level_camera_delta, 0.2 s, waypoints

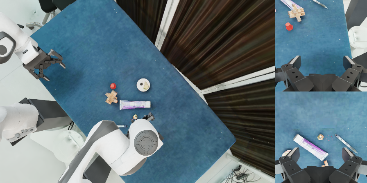R 5 865 -66, -6 99 8, -76 1 -65, 85. L -378 885 168, 37 82 -44, -76 0 -65, 85. Camera 1048, 0 100 9, 100 0 0

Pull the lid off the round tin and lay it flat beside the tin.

R508525541502500503500 L497534505491501492500
